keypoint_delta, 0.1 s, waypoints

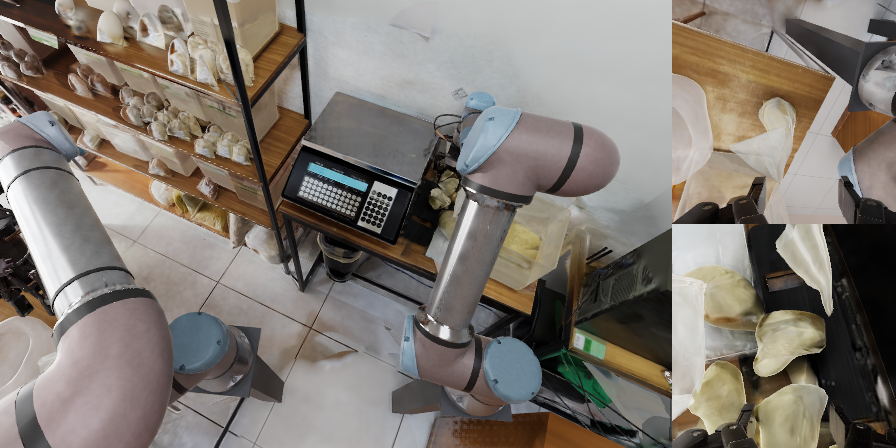R 396 1008 705, -3 98 -20, -79 9 60, 62. L -534 685 187, 17 84 -52, 97 -22 -4, 60. Camera 1058, 2 88 48, 100 -2 0

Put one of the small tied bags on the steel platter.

R500508498469504523532497475 L501500500503498499494501501
